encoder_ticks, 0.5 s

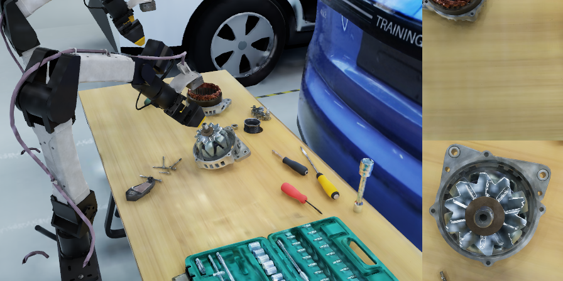R joints 40 86 66 -29 19 17, 340 -5 188, 68 17 -71, 28 -96 4, 94. L joints 13 76 99 -85 7 11, 270 272 321, 49 0 -87, 0 -100 0, 94. Camera 27 -1041 759, 29 80 -52, 94 -34 0
2507,3021,2800,1713,2261,2240,94,2192,2908,3173,1085,2125,2176,94

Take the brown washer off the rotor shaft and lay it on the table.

2550,3034,2778,1761,2297,2272,94,2192,2908,3173,1085,2125,2176,94
